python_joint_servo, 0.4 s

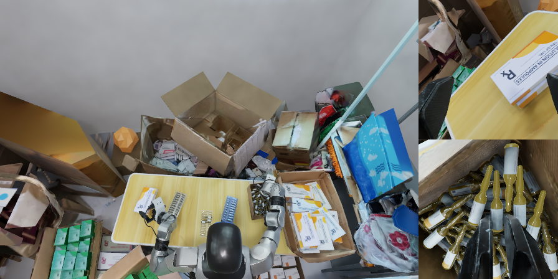R joints -65 -37 11 57 86 72 -48, 364 -236 86, 23 -8 -97, -39 -92 -1, 8. L joints 2 42 15 -31 -56 59 72, 235 382 144, 46 81 -36, 66 -58 -48, 81. Camera -87 45 1249, 57 3 -82, 5 -100 0
right.servo_j([-1.134, -0.642, 0.195, 1.001, 1.495, 1.258, -0.842])
right.gripper.move(0.008)
left.servo_j([0.033, 0.730, 0.270, -0.548, -0.978, 1.027, 1.251])
left.gripper.move(0.081)

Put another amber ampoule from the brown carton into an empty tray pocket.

right.servo_j([-1.144, -0.653, 0.119, 0.970, 1.592, 1.319, -1.011])
right.gripper.move(0.002)
left.gripper.move(0.082)
